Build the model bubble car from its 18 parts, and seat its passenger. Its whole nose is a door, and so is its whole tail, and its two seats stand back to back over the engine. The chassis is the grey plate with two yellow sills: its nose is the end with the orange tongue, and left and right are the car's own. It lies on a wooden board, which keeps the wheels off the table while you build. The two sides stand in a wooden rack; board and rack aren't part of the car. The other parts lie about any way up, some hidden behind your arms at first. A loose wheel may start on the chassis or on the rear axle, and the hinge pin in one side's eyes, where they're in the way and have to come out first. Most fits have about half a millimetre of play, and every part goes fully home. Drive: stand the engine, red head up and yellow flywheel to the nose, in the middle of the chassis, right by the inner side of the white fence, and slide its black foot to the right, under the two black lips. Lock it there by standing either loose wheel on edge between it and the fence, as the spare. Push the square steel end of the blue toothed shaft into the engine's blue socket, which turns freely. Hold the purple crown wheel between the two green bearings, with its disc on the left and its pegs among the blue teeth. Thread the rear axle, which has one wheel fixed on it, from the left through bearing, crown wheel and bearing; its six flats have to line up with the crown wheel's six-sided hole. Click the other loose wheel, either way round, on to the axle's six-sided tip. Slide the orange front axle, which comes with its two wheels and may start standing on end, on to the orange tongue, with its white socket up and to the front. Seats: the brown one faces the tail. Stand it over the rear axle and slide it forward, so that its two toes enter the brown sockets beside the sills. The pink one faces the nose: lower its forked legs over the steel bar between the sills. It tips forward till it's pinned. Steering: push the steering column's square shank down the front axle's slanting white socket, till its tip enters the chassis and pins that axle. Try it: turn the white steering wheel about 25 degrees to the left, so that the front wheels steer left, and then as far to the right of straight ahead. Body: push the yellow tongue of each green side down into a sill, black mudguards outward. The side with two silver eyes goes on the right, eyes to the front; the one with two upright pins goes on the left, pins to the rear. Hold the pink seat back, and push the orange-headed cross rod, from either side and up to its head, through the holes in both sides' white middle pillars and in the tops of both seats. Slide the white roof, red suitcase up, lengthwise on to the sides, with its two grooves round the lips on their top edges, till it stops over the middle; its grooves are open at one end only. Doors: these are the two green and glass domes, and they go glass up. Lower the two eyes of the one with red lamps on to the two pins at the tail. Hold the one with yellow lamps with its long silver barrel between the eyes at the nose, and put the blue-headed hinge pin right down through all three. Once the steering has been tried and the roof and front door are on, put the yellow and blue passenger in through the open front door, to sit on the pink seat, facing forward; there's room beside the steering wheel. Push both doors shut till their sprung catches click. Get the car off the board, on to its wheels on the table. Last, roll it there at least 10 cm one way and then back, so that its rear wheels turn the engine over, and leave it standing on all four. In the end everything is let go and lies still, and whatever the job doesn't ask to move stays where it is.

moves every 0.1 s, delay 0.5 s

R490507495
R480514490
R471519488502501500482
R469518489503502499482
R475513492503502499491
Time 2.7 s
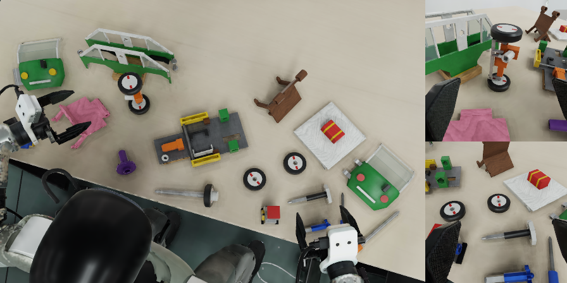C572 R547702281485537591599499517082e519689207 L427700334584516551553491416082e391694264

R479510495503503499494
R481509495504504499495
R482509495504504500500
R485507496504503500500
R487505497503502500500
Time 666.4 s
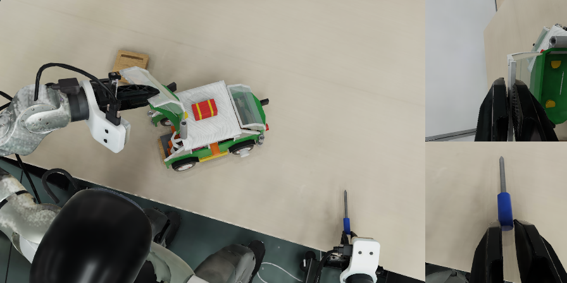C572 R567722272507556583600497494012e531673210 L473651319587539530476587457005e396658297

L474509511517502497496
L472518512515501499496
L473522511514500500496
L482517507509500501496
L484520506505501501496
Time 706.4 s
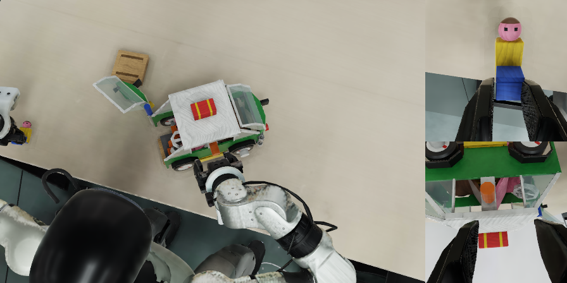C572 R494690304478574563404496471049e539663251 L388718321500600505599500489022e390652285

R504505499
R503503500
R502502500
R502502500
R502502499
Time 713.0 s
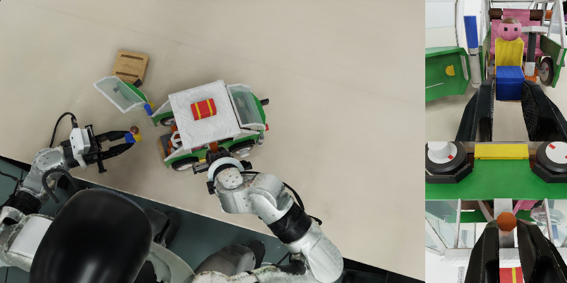C572 R496701311481575563404501470016e537671255 L452712320595497531531497405022e395698265

L503497498
L502497498
L502497498
L502497497
L502497498
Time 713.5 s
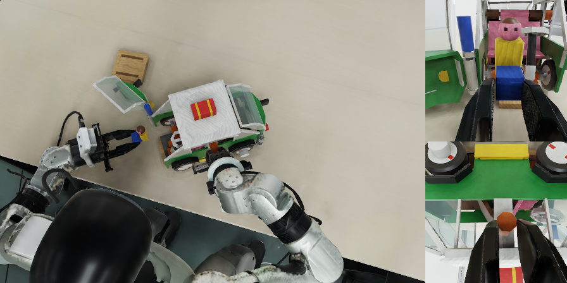C572 R496701311481575563404501470016e537671255 L455712321595495530530498405022e397700266

L501497498
L501498499
hold
hold
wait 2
L506501502499500501490
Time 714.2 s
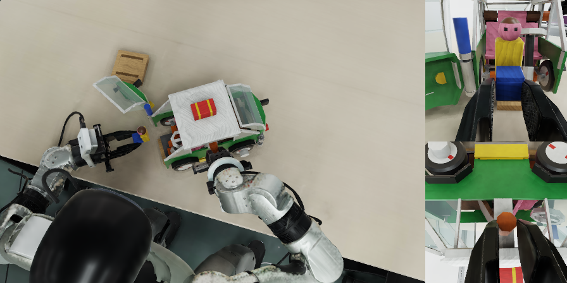C572 R496701311481575563404501470016e537671255 L456712320596494529529499404022e397700266

L512502505498500502490
L517504506497500503490
L518505505496500504490
L517504504497500503490
L516503503
L514502503
L514502503
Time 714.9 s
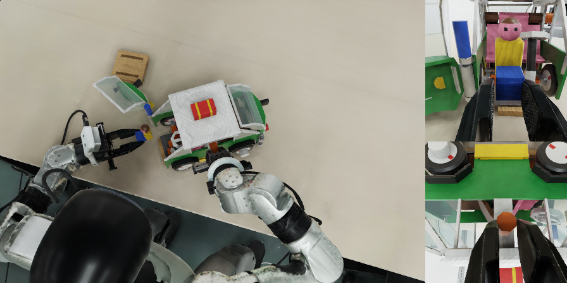C572 R496701311481575563404501470016e537671255 L458711322595495529529498404022e398700267

L514502503
L514502503
L512503503
L510503503
L509503502
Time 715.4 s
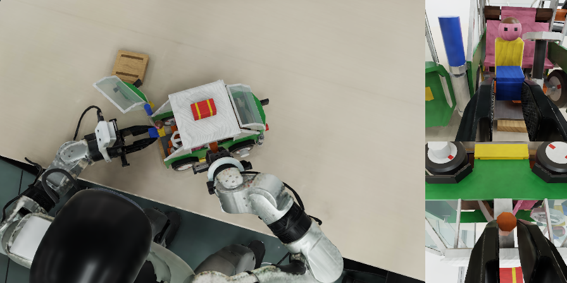C572 R496701311481575563404501470016e537671255 L465712324595498530530496405022e400701270

L509503502
L510502502
L510502502
L507502501
L507502502
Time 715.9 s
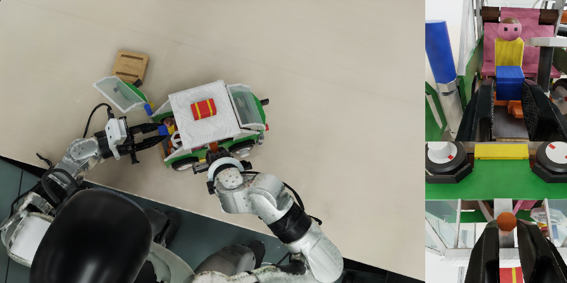C572 R496701311481575563404501470016e537671255 L470712325595498530530496405022e403703273

L508502502
L506501502
L504501501
L502501500
L502501500
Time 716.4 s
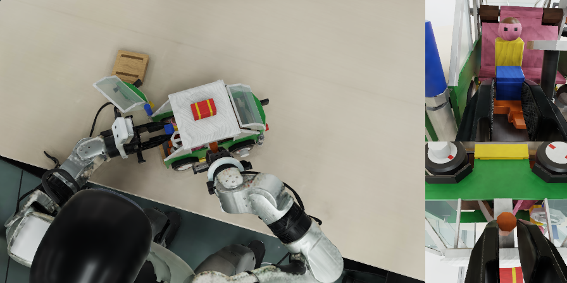C572 R496701311481575563404501470016e537671255 L473713325595498530530495405022e405704274

L502500500
L502500500
hold
hold
hold
